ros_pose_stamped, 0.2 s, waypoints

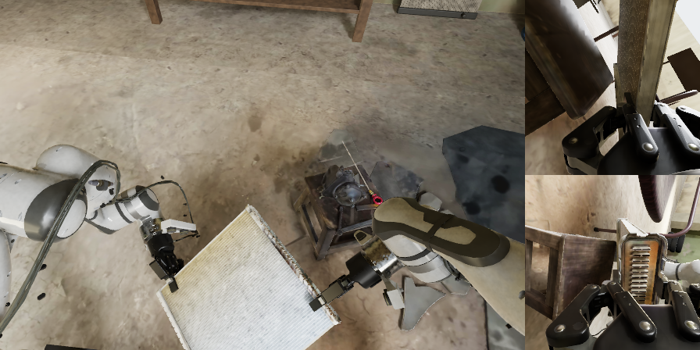R 211 -164 211, -49 70 -52, -37 38 85, 49. L 252 230 74, -82 -56 -11, -35 34 87, 23. Camera 35 -45 978, 58 5 -81, 9 -100 0
right_pose: {position: {x: 0.2110, y: -0.1642, z: 0.2108}, orientation: {x: 0.299, y: -0.819, z: -0.472, w: 0.128}}
right_gripper: {position: 0.0494}
left_pose: {position: {x: 0.2523, y: 0.2298, z: 0.0736}, orientation: {x: 0.553, y: -0.499, z: -0.158, w: 0.648}}
left_gripper: {position: 0.0228}

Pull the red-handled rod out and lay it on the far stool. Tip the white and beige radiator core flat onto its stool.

right_pose: {position: {x: 0.2028, y: -0.1607, z: 0.1471}, orientation: {x: 0.212, y: -0.769, z: -0.586, w: 0.144}}
right_gripper: {position: 0.0090}
left_pose: {position: {x: 0.2754, y: 0.2429, z: 0.0627}, orientation: {x: 0.551, y: -0.468, z: -0.287, w: 0.628}}
left_gripper: {position: 0.0002}
